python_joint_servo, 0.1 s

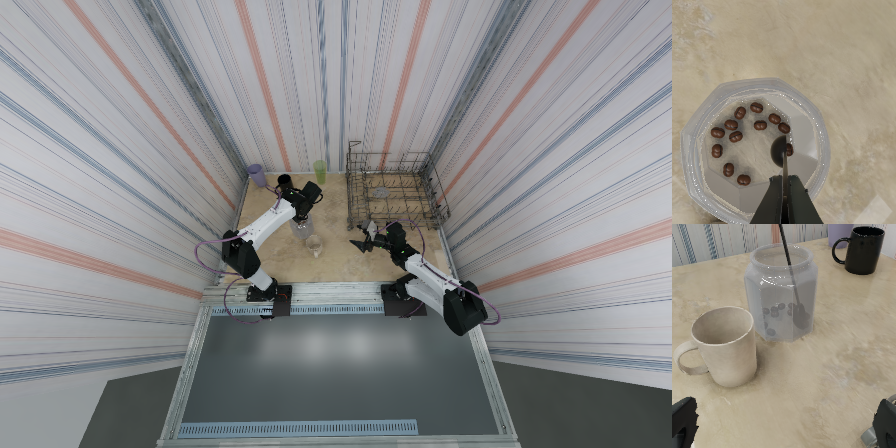R joints 26 53 18 15 -37 -12, 220 -87 178, 42 86 -28, 90 -44 -1, 80. L joints -35 92 84 -64 -27 -83, 330 169 200, 47 24 -85, 74 -63 23, 3. Camera -167 -2 954, 49 0 -87, -1 -100 -1
right.servo_j([0.459, 0.922, 0.319, 0.255, -0.637, -0.201])
right.gripper.move(0.080)
left.servo_j([-0.612, 1.614, 1.460, -1.124, -0.474, -1.457])
left.gripper.move(0.003)

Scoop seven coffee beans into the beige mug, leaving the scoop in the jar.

left.servo_j([-0.596, 1.519, 1.423, -1.088, -0.465, -1.404])
left.gripper.move(0.000)
